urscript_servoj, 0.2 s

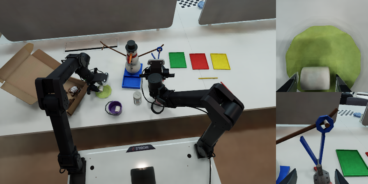R joints 40 96 45 41 51 2, 416 -137 171, 97 -20 -15, -19 -98 10, 48. L joints -7 124 100 -66 19 96, 405 194 31, -8 -33 -94, -97 23 0, 46. Camera -101 5 824, 49 -3 -87, -11 -99 -2
servoj([0.7034, 1.6761, 0.7838, 0.7162, 0.8954, 0.0429]) # right
rq_move(116) # right
servoj([-0.1292, 2.1633, 1.7466, -1.1470, 0.3367, 1.6789]) # left
rq_move(121) # left

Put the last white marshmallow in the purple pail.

rq_move(117) # right
servoj([-0.1339, 2.1675, 1.7229, -1.1144, 0.3371, 1.6648]) # left
rq_move(120) # left
